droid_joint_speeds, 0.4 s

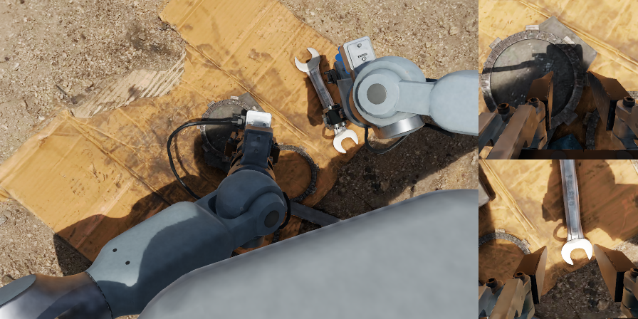R joints -30 35 -49 102 108 -26 51, 340 -243 115, 17 0 -99, 1 -100 0, 45. L joints 40 -75 53 -80 -63 19 -50, 377 -89 71, 54 -21 -81, -42 -90 -5, 32. Camera 97 29 1208, 20 -7 -98, -31 -95 0

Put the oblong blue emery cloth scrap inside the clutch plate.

[0.03, 0.30, -0.12, -0.01, 0.05, 0.19, 0.27, 0.55, 0.06, 0.40, -0.03, -0.42, 0.00, -0.05, -0.03, 0.47]
